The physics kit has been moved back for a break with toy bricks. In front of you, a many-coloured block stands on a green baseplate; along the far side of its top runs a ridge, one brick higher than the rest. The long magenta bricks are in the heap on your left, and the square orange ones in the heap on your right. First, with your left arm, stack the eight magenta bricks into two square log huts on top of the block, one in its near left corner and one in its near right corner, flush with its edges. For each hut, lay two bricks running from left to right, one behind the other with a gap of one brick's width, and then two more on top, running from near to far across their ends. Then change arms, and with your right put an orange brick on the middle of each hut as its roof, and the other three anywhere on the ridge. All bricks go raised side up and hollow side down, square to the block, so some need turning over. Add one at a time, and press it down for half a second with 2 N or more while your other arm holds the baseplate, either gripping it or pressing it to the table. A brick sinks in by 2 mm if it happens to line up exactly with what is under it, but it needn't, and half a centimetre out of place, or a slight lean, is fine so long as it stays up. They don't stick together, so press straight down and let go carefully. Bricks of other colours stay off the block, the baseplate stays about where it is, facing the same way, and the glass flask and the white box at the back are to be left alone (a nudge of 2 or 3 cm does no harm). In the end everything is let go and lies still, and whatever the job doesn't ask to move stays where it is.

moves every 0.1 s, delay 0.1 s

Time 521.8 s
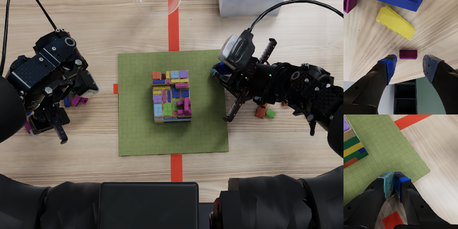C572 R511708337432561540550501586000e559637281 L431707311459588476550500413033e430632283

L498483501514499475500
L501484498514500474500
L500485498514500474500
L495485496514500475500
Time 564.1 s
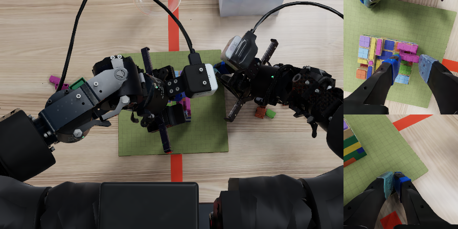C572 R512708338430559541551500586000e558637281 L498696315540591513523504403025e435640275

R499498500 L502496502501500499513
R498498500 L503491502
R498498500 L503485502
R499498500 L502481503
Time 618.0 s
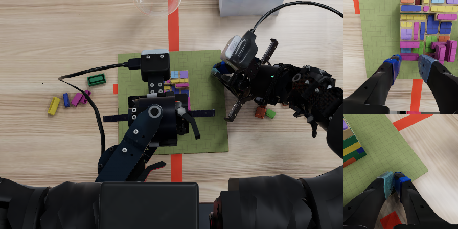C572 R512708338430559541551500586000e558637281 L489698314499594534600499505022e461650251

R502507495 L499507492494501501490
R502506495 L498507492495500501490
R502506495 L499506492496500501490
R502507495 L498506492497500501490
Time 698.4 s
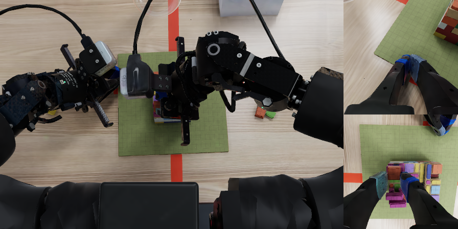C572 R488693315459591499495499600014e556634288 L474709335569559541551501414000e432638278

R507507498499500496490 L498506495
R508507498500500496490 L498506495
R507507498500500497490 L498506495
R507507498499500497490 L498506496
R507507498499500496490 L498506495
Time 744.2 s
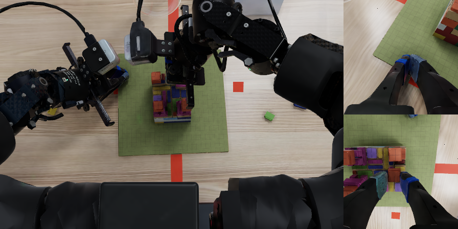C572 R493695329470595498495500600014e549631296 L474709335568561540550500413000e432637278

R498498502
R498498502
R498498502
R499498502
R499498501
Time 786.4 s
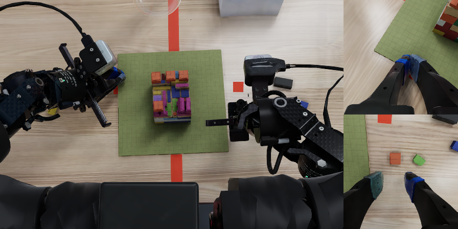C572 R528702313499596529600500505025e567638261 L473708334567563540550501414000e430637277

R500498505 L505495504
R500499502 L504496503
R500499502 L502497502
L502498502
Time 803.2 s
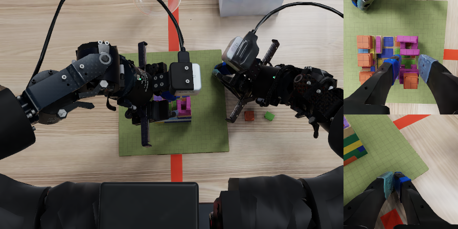C572 R512708338430559541551500586000e559637281 L496696316549587502505499400022e431634282

R502505497 L497503499
R502505497 L497503499
R502505497 L497503499
R502505497 L498502499
R502505497 L497503499
R502505497 L498503499
R502505497 L498502499
R502505497 L500500500
R502505497 L502498502500500499490
R502504497 L502498501
R502505497 L501498501
R500500499 L501496501
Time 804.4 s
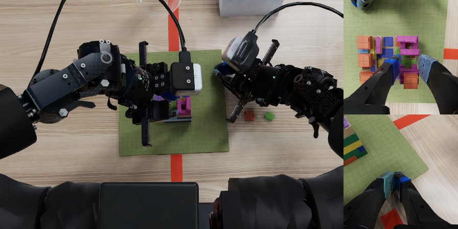C572 R512708338430559541551500586000e559637281 L496696316548588502505499400022e431634282

R499496501 L501493501
R499496501 L502493501
R500497502 L504494502
R501497503 L505494503501499497490
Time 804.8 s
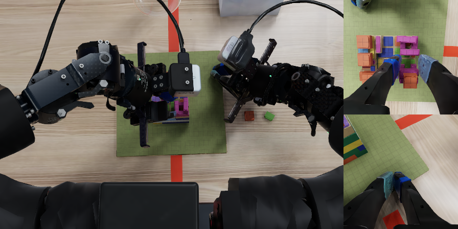C572 R511709337432562539549500587000e559637281 L495696315547588501505499400022e430634282

R500497503 L505494503501499497490
R500497503 L505494503500500497490
R500497503 L504495503500500497490
R500497503 L504495503501500497490
R500498502 L504496502
R501498502 L503497501
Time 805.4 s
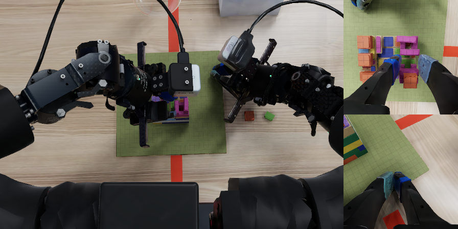C572 R511708337431562539549500587000e559637281 L495696315547588501505499400022e430634282

L503497501
L502498501
L501499501
hold
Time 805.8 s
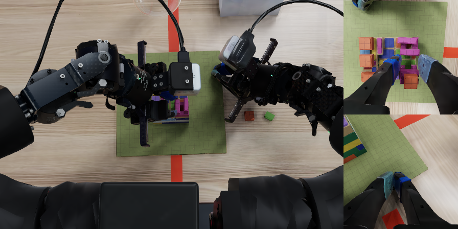C572 R512708337432562539550500587000e559637281 L495695315548588502505499400022e430634282

hold
hold
L502502498499500499490
L503505496499501497490
L502505496
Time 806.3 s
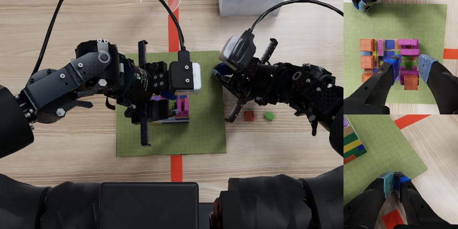C572 R512708337432561539550500587000e559637281 L496695316550587502505499400022e430634282

L499504496
L500502497
L500502497
L500502497
L500502498
L500501498
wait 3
L500501500
L499500500
hold
hold
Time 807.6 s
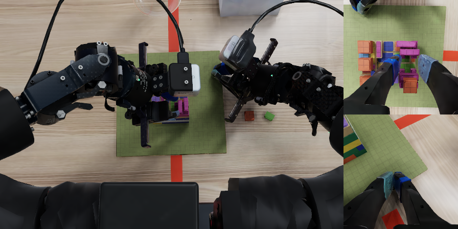C572 R512708337432561539550500587000e559637281 L496696315551586501504499400022e430634281

hold
hold
L499501501
L498501501
L498501501
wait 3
L499501500
L498502499499500500490
L498502499
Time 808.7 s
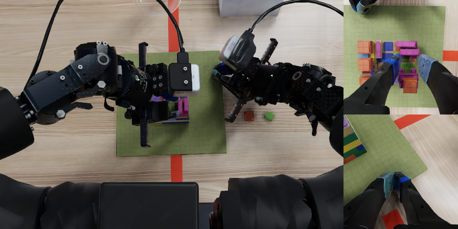C572 R512708337432561539550500587000e559637281 L496696315552586501504499400022e430634281

L498502499
L498502499
L498502499
L498502499
L498502499
L498502499
L498502499
L498502499
L498501499
L499501499
L499501499
L499501499
R500501499 L499502499
R500502499 L499503499
R501505497 L498504499
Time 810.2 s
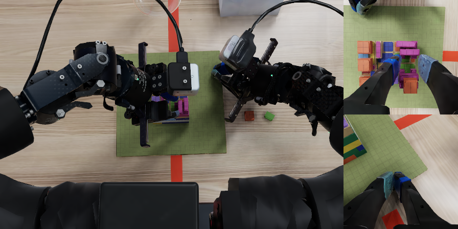C572 R512708337431561539550500587000e559637281 L496696315552585500504498400022e430634281

R503508495 L497505500500500502490
R501507496 L495507499500500503490
R499505496 L493509498500501505490
R499505496 L493509498500501505490
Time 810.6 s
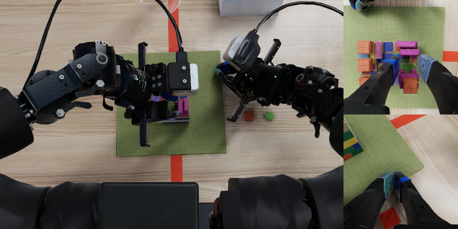C572 R513708338431559541551500586000e559637281 L496696315553585500504498400022e430634281

R499505496 L493509498500501505490
R500505496 L493509498500500504490
R499505496 L493509498500500504490
R500505496 L493509498500500504490
R500505496 L493509498500500504490
R500505496 L493509498500500505490
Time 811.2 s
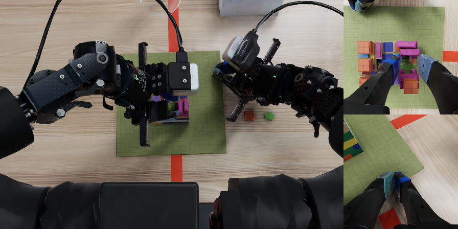C572 R513708338431559541551500586000e559637281 L496696315553585500504498400022e430634282

R501504496 L493509498500500505490
R501504495 L493509498500500505490
R501504496 L493508498500501504490
R501504495 L493508498500500504490
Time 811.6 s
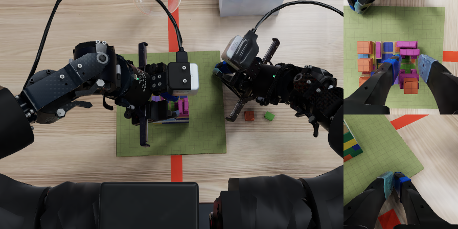C572 R512709338431559541551499586000e558637281 L496696315553585500504498400022e430634282

R501504495 L493508498500500504490
R501504495 L493508498500500505490
R501504496 L493509498500500505490
R501504496 L493508498500501504490
R501504496 L497503499500500502490
R501504496 L502498502500500499490
R501504496 L501499501
R501504496
R500500498 L501497501
R498496500 L501494501
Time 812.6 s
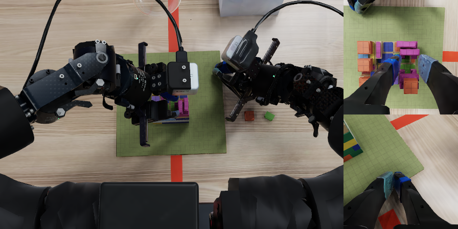C572 R512709338431560541551499586000e559637281 L496696315553585500504497400022e430634282

R498496500 L501494501
R499496501 L502495502
R499496502 L503495503
R500496502 L503495503
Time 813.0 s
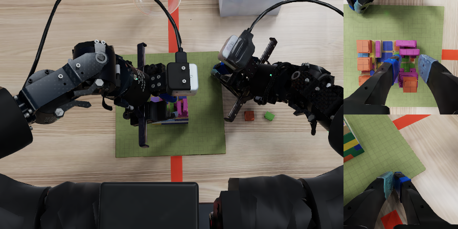C572 R512709337432562539550499587000e559637281 L496696315552586499504497400022e430634281

R500496502 L503495503
R500497502 L503495503
R501497502 L503496503
R500497502 L504496503
R500497502 L504496503
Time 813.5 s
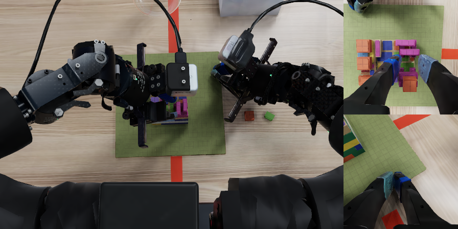C572 R512709337432562539550500587000e559637281 L495696314552586499504497400022e430634281

R500498502 L503497502
R501498502 L503497503
R500498502 L502498502
R500499502 L502498501
R499499501
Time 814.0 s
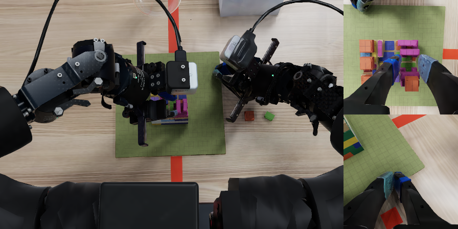C572 R512709337432562539550500587000e560637281 L495695315552586500504497400022e430634281

R498499501
R498499501
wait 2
L500502498
L500504496501500499490
L500504496
L499503496
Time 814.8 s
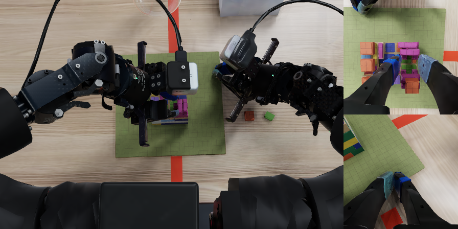C572 R512708337432562539550500587000e560637281 L496695315553585501504498400022e430634281

L499502498
L499502499
L499502498
L499501498
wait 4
L498500501500501501490
L496500502500502501490
L496500502
L497500503
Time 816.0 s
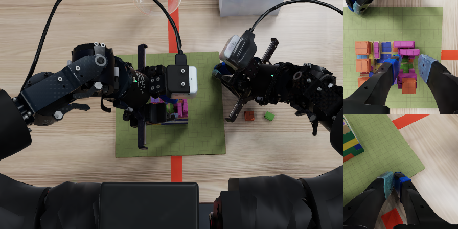C572 R512708337432562539550500587000e560637281 L496696314553585499502498400022e430634281

L499500503
L499500502
L499500502
hold
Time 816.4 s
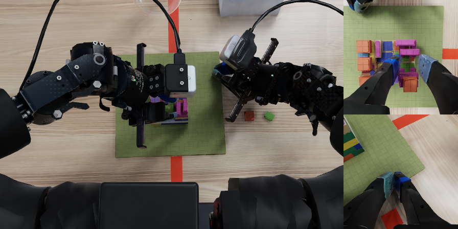C572 R512708337432562539550500587000e560637281 L495696315553585500502498400022e429634281

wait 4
R501501500
R501502499 L500501501
R502505497 L500502501500500501490
R503507496 L498504501
R503507496 L496506499500500503490
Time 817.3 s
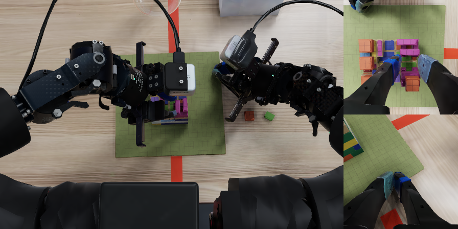C572 R512708338431560540550500586000e559637281 L495696315553585500502498400022e429634281

R502505496 L494507498500500504490
R503505496 L494507498500500504490
R503505496 L494507498500500504490
R503505496 L494507498500500504490
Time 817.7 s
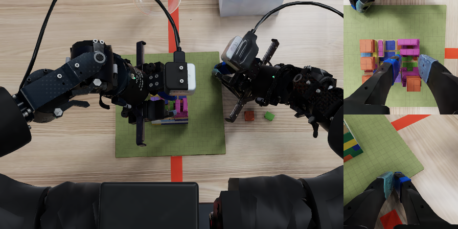C572 R512708338430559541551500586000e558637281 L495696315553585500502499400022e430634281

R503505496 L494507498500500504490
R503505496 L494507498500500503490
R502505496 L494507498500500503490
R502505497 L494507497500500503490
R502504497 L495506497500500503490
R502504497 L495506497500500503490
R502504497 L495506497499500503490
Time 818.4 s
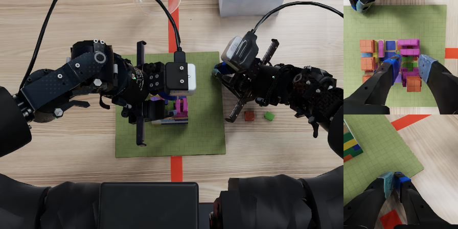C572 R512708338430559541551500586000e558637281 L495696316552585500502499400022e430634282

R502504497 L495506497499500503490
R502504497 L495506497499500503490
R502504497 L495506497499500503490
R502504497 L495506497500500503490
R502504497 L495506497500500503490
R502504497 L495506497499500503490
R502504497 L496506496
R501504497 L496505495
R502504497 L496505495499501502490
R502504497 L497505494
R502504497 L497505494
R502504497 L497505494
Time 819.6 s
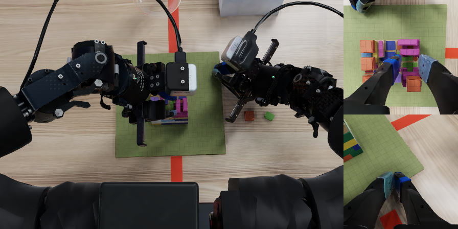C572 R512709338430559541551500586000e558637281 L495696316552585500502499400022e430634282

R502504497 L497505494
R501504497 L497505494
R501504497 L497505494
R502504497 L497504494
R502504497 L497504494
R502504497 L497505495
R502504497 L497505495
R502504497 L497504495
R502504497 L497504495
R502504497 L497504495
R502504497 L497504495
R501504497 L498504495
R501504497 L498504494
R502504497 L499503494
R502504497 L500503494499501501490
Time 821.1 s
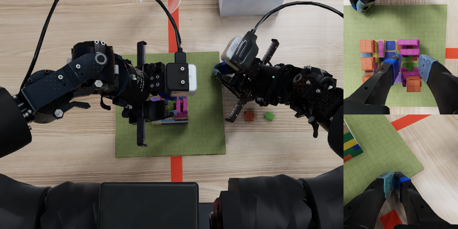C572 R512709338430559541551500586000e558637281 L495696315552586501502500400022e430634281

R502504497 L500503494
R502504497 L499503494
R502504497 L500503494
R502504497 L500503494
R502504497 L499503494
R502504497 L499503494
R502504497 L500503494
R502504497 L500503494
R502504497 L499503494
R501504497 L499503494
R501504497 L499503494
R502504497 L499503494
R502504497 L499503494
R502504497 L501501497499500500490
R502504497 L503499500500500499490
R502504497 L503499500
R502504497 L502499500
R502504497
R502504497
R502504497 L502499500
R501504497 L502499499
R502504497
R502504497
R502504497
R502504497
R501504497
R502504497
R502504497
R502504497 L500500500500500500515
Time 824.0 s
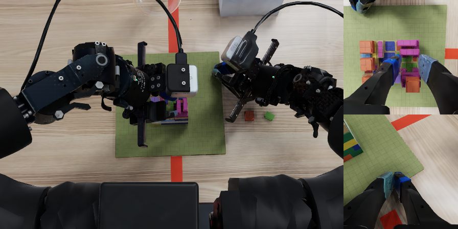C572 R512709338430559541551500586000e558637281 L495696315552586501502500400022e430634281

R502504497 L500500501500500500515
R502504497 L501499501501500500510
R502504497 L501497504
R502504497 L501497503
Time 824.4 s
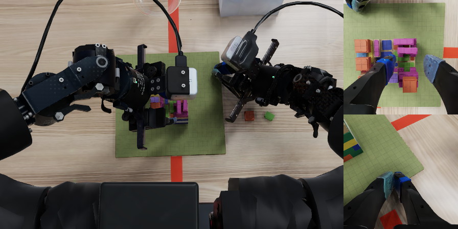C572 R512709338430559541551500586000e558637281 L495697314551586500502499400035e430634281

R502504497 L501498503
R502504497 L501496503
R501504497 L500494502
R500501499 L500488501
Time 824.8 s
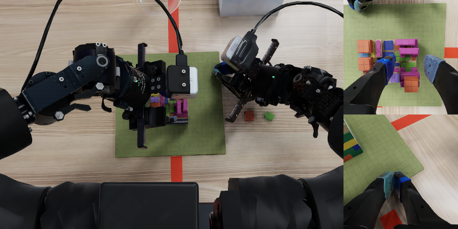C572 R512709338430559541551500586000e559637281 L495696315551586501501500400035e430634281

R499498501 L500483501
R499498501 L507483503501499502500
R498498501 L515486502500500504500
R498498501 L521492502500500504500
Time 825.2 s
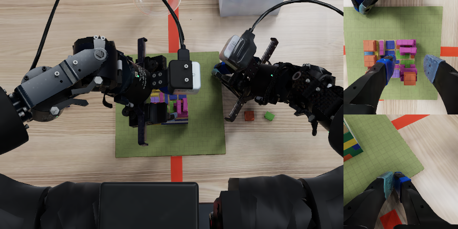C572 R512709338432561540550499587000e559637281 L496691315548588501502500400035e429633282

R498498501 L522497501501500504500
R499498501 L512504499500500503500
R499498501 L504507499
R499498501 L499506500
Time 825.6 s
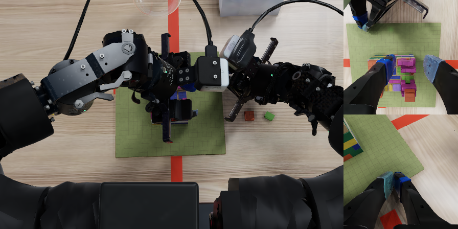C572 R512709338432561540550499587000e559637281 L503690316545589501502500400035e435634286

R499498501 L500503500
R499498501
hold
hold
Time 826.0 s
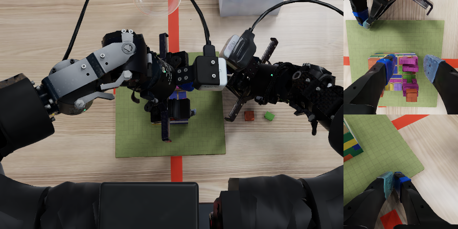C572 R512709338432561540550500587000e559637281 L502691316544590502503500400035e435635286

hold
L500503498500502500500
L500506498499504501500
L499508499
L500508501
L499507501
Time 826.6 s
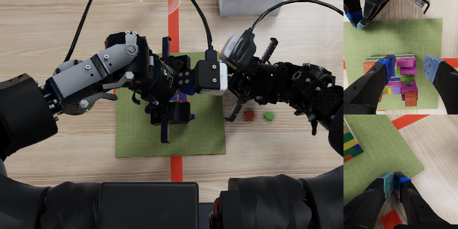C572 R512709338432561540550500587000e559637281 L503693315544590499500499400035e436635286

L500506500
L500505499
L500503499
L500502499
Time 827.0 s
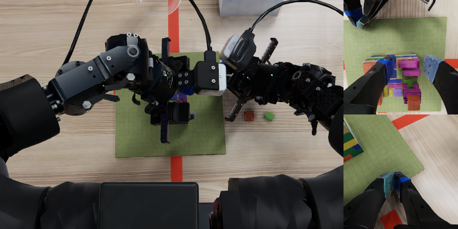C572 R512709338432561540550500587000e559637281 L502695316543590500500500400035e437635286

hold
hold
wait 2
R500501500 L500500499500500499490
R501502499 L500500500500500499490
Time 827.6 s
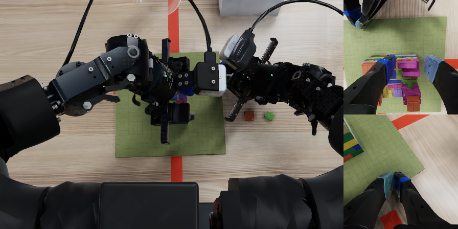C572 R512709338432561540550500587000e559637281 L503696316544590499500499400033e437635286

R501505498 L500500500500500500482
R502508496 L500499501500500500487
R501507495 L499500501500500500492
R501507495 L499500501500500500492
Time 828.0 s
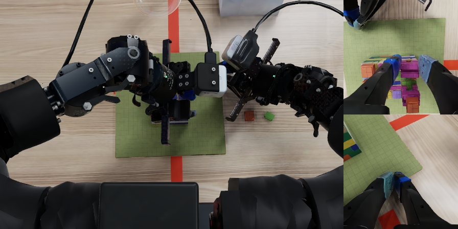C572 R512708338430559541551500586000e558637281 L503696315544590499499499400022e437635286

R501507494498499498500 L500500500500500500492
R501507494498499498500
R502507494498499497500
R502507495498499497500
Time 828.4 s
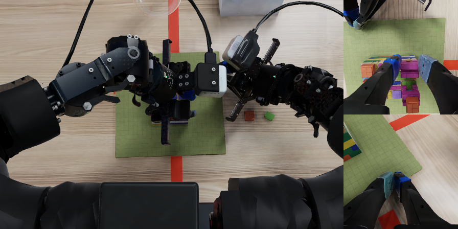C572 R512708338430558542551500586000e558637281 L503696315544590499499499400022e437635286

R501507494498499497500
R501506495498499497500
R501506495498499498500
R502506495498499498500
R502506495498499498500
R502506495498499498500
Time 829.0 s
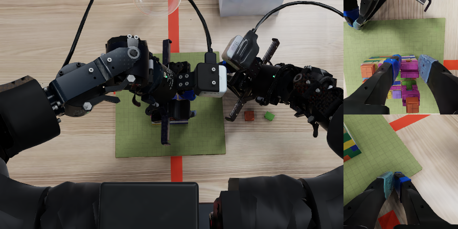C572 R512708338430558542551500586000e558637281 L503696315544590499499499400022e437635286

R502506494498499497500
R502506495498499497500
R502506495 L500501500
R502506495 L499501500
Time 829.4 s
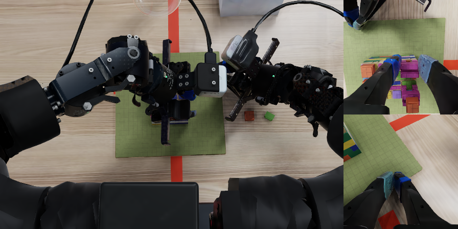C572 R512708338431559542551500586000e558637281 L503696315544590499499499400022e437635286

R502506495 L498502500500499501490
R502506495 L497503500
R502506495 L497504499500500502490
R502506495 L496504499
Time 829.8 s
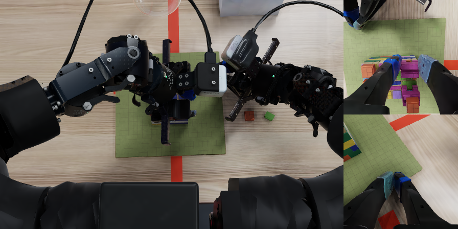C572 R512708338431559542551500586000e558637281 L503696315544590499499499400022e437635286

R502506495 L495505498
R502506495 L495505498
R502506494 L495505499
R502506495 L495505498
R502506495 L495505498
R502506495 L495505498
R502506495 L495505498
R502506495 L495505498
R502506495 L495505498
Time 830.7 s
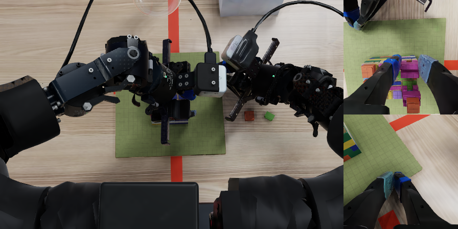C572 R512709338431559542551500586000e558637281 L503696315545589499499500400022e437635286

R502506495 L495505498
R502506494 L495504498
R502506495 L495504498
R502506495 L495504499
R502506495 L495504499
R502506495 L496504499
R502506495 L496504498
R502506494 L499501500500500501490
R502506495 L502498501500500499490
R502506495 L502498501
R502506495 L502499501
R502506495 L502499501
R502506495 L502499501
R502506495 L502499501
R502506495 L502499501
R502506495 L502499501
R502506495 L502499501
R502506495 L502499501
R502506495 L502499501
R502506495 L502499501
R502506495 L502498501
R502506495 L502499501
R502506495 L502499501
R502506494 L502498501
R502506495 L502498501500500500514
R502506495 L502499501501500500512
R502506494 L503498501501500499508
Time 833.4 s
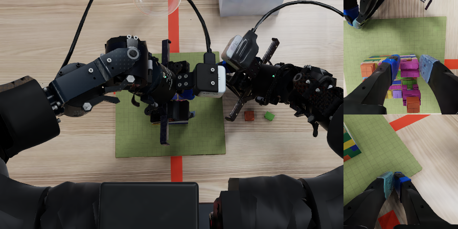C572 R512709338431559542551500586000e558637281 L502696315543590499499500400029e437635286

R502506495 L506495501
R502506495 L505495501
R502506495 L504496502
R500502497 L502495501
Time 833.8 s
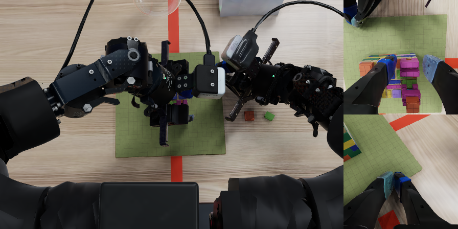C572 R512709338431559542551500586000e558637281 L502697315543590499499500400033e437635285

R499497499 L501493501
R499498499 L501489501
R498498499 L499488503
R499498500 L499491503
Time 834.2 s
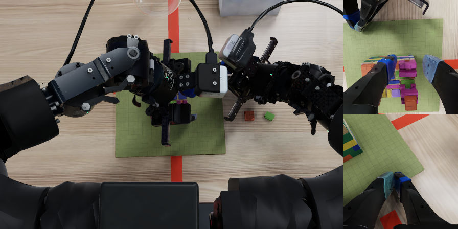C572 R512709338432562540550500587000e559637281 L503694315544590499499500400033e437635286

L499496502
hold
hold
hold
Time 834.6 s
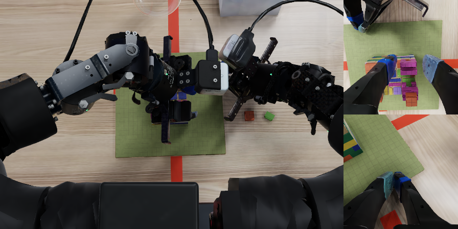C572 R512709338432562540550500587000e559637281 L503692315544590500499500400033e436635286

hold
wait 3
R500498500 L500494501
R500497500 L500488500
R499491501 L501480502500495495500
